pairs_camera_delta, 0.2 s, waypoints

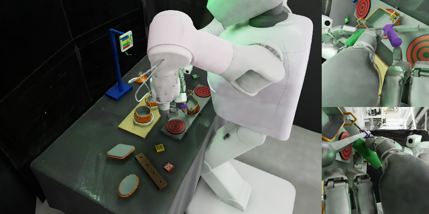R 98 -70 1191, 49 75 -45, 68 -65 -35, 16, tips -41 -84 196, -40 -108 195, -24 -79 95, -4 -82 90, 15 -87 80. L 84 -5 1106, 74 13 66, -50 77 40, 32, tips -47 76 196, -45 117 196, -25 78 98, -4 80 93, 15 85 83. Camera 870, -2 -73 -68

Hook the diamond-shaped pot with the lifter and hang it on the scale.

R: position x=-1 y=-1 z=-1 rotation rx=+0.0 ry=+0.4 rz=+0.5 grip=-16 thumb thumb_x=+0 thumb_y=+0 thumb_z=+0 index index_x=+0 index_y=+0 index_z=+0 | L: position x=-9 y=-2 z=-9 rotation rx=-0.1 ry=+0.1 rz=+0.5 grip=+2 thumb thumb_x=+0 thumb_y=+0 thumb_z=+0 index index_x=+0 index_y=+0 index_z=+0 middle middle_x=+0 middle_y=+0 middle_z=+0 ring ring_x=+0 ring_y=+0 ring_z=+0
